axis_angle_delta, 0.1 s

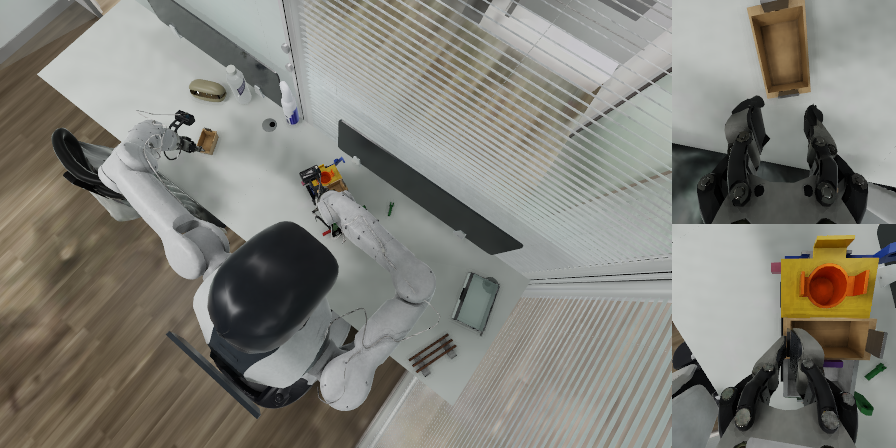R 386 169 209, 20 48 -86, 92 -38 0, 3. L 230 750 96, 33 10 -94, 30 -95 0, 42. Camera 139 -96 1312, 17 13 -98, 63 -77 1

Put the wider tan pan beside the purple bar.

right position: 0.0 0.0 -0.7; rotation: -0.16 -0.97 -0.19 0.1; gripper: 0.0
left position: 0.0 0.0 0.0; gripper: 4.4
